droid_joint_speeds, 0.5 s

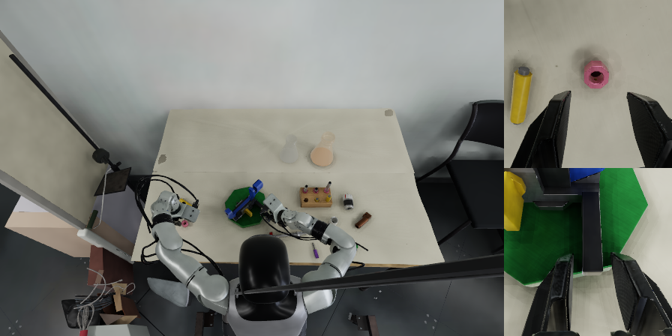R joints -63 -51 64 -3 74 35 -7, 341 -24 32, 53 54 -65, 71 -70 0, 27. L joints -92 68 -110 54 -25 -38 -68, 304 308 59, -4 -1 -100, -95 30 4, 42. Camera -96 17 1053, 53 1 -85, -3 -100 -3

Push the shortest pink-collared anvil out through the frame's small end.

[0.00, -0.02, 0.00, -0.03, 0.02, 0.00, -0.02, 0.66, 0.00, 0.00, 0.00, 0.00, 0.00, 0.00, 0.00, 0.48]
